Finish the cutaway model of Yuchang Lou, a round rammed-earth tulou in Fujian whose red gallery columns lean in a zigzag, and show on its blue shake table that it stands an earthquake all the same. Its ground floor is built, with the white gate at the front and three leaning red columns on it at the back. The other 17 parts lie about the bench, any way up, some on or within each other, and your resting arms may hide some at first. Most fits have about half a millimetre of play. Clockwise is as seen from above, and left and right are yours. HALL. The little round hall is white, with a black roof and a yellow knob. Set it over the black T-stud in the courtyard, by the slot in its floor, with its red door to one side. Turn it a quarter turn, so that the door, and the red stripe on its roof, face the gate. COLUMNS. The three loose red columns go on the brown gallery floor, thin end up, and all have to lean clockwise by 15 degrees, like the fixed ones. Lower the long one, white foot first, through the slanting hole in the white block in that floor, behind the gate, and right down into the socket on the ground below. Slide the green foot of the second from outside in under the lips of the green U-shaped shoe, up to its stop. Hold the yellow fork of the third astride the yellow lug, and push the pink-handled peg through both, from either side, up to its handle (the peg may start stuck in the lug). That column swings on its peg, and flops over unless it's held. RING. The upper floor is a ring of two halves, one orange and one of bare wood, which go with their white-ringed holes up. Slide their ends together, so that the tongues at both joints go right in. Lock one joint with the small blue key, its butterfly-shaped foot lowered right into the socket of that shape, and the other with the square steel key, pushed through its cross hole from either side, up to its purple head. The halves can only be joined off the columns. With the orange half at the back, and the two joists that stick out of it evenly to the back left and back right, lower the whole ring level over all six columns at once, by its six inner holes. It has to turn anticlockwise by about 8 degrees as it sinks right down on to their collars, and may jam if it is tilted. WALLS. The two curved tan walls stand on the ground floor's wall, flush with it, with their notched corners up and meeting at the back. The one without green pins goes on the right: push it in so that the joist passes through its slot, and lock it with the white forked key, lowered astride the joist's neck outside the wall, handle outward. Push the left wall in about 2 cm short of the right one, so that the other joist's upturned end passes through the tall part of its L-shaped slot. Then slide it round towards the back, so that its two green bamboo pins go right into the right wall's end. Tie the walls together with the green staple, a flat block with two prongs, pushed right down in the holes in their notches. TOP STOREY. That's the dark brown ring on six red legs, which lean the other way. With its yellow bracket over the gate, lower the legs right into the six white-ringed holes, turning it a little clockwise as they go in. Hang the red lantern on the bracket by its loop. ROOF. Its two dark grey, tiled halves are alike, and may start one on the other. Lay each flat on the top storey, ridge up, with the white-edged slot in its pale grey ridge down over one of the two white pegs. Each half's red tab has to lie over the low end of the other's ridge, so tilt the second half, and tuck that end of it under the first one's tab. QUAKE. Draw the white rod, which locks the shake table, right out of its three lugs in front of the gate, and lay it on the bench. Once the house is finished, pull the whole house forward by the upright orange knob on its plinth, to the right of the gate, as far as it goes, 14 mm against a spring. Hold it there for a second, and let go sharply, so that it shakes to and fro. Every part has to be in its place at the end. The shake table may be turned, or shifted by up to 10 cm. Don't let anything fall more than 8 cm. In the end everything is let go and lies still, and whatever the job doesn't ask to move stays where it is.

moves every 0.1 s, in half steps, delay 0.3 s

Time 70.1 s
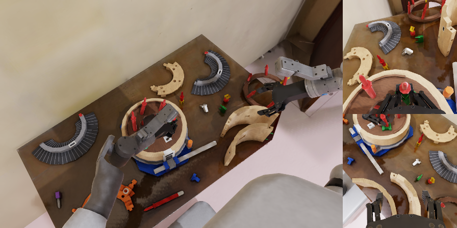C561 R569668348434573514514493599072e640573279 L502697350556550566567519428013e443648230

L488502503
L488502503
L488502503
L488502503
L488502503
L488502503
L488502503
L488502503
L488502503
L488502503
L488502503
L488502503
L488502503
R487508489501498498463 L495502502500500500490
R475514479499496497463 L503502499
R454524458498492495475 L502502501500500500516
R441532447499490493493 L500502500500500500516
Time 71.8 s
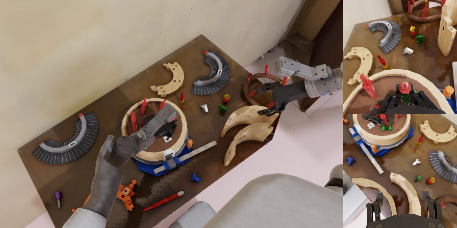C561 R568668348434573515514493599066e640573279 L501697350556550566567518428013e443648230

R420540430498486490500 L495496496500500500513
R411548422499484488500 L498478495
R400550412498480486500 L487468485
R399552409499478484500e478540587 L481456475
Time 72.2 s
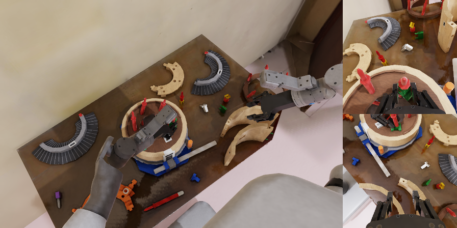C561 R559673341437577512509492599036e639575282 L500700349555552565567518428026e443648229

R395548409499476484500e468560602 L459450460506496496540
R399552405496474480500 L444446451507490495540
R396550408498472481500 L416452439510476494533
R393548408499472484500 L402454433512466493514
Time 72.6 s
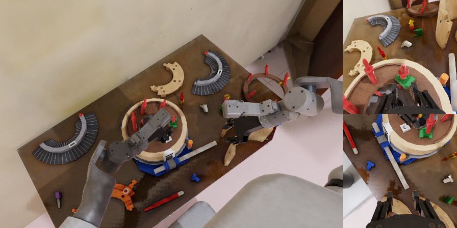C561 R540684325446584505495491600036e636583296 L495697344555553565568518429034e438647223

R395548409498474486500 L393462426513458491505
R394550411498478486500 L392460426514452489500
R400548418498480486500 L390462425517442488500e520506363
R405548421497482488500 L389464426519436489500e533506376
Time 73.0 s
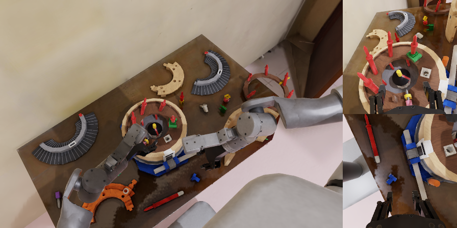C561 R521696307459591496476494597036e621605317 L475690330542548577582518445072e431647201

R419548434500488491500e378582510 L392466424518432486500
R429548439499490493500e386550505 L391466423518432486500
R448546455499492493500 L395466427517440488500
R456542472500494496500 L394468429516446490500
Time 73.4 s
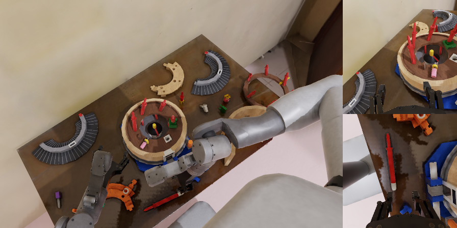C561 R502706291470595491464498593036e595629327 L450685315506538593598515488072e433646176

R473538482 L405468439512456493500
R481534489e462496506 L415472446510466494500e517490464
R494520495e470482512 L429472459511474496500e516492472
R498506504 L438476463511476496500
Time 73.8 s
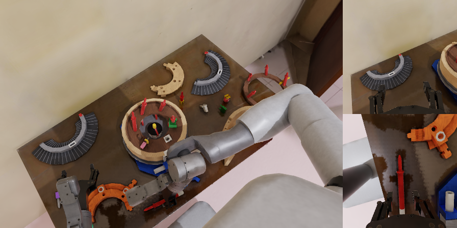C561 R491715283474596488459500591036e579636327 L427681299468530590595508531072e437644162

R497500505 L455478474508482497500
L464478483507488499500
Re486480511 L480480495507494499500
Re486480511 L493484501
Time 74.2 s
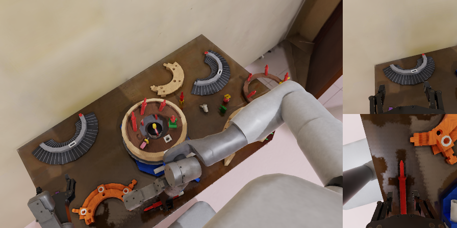C561 R490718282474596488459500591036e574635328 L413679290453528584587504548072e439641156

R499498506 L498486504
L498486504
L497486505
L497484505
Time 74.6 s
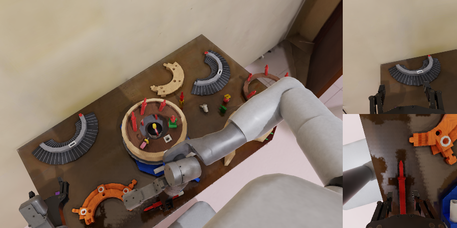C561 R489718282474596488459500591036e573633329 L410678288450527582586503551072e439640155

L498488504
L501490503
L501496503
hold
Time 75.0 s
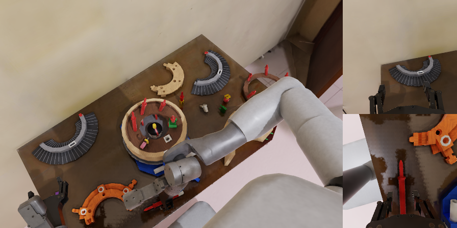C561 R490718282474596488459500591036e573633329 L410678288450527582586502552072e439640155

hold
hold
hold
R496514498501498498500
